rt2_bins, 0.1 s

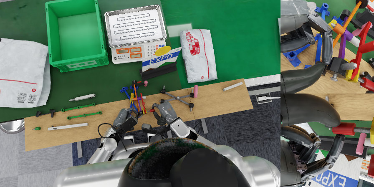R 257 -73 102, 28 23 -93, 95 5 30, 12, tips 62 144 96, 66 139 130, 26 100 80, 23 99 84, 8 124 87. L 243 7 100, 9 -90 -43, -100 -10 -1, 0, tips 34 -140 91, 21 -127 140, -11 -109 87, -17 -111 85, -26 -133 88. Camera 155 10 1008, 22 -3 -98, -13 -99 0

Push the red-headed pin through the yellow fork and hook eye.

0 128 130 128 128 128 128 255 128 128 128 128 128 128 128 128 128 128 128 128 128 128 128 128 128 128 128 128 128 255 128 128 128 128 128 128 128 128 128 128 128 128 128 128 128
